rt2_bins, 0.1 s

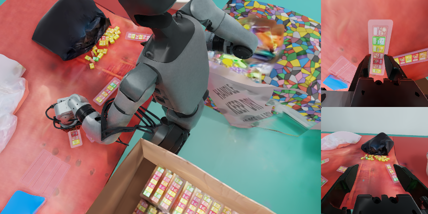R 163 -137 190, 93 17 -31, 17 -98 -3, 82. L 229 278 43, 10 4 -99, -63 -77 -9, 29. Camera -244 418 1047, 23 -35 -91, -84 -54 0

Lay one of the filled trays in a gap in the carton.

0 128 128 128 128 128 128 0 128 128 128 128 128 128 204
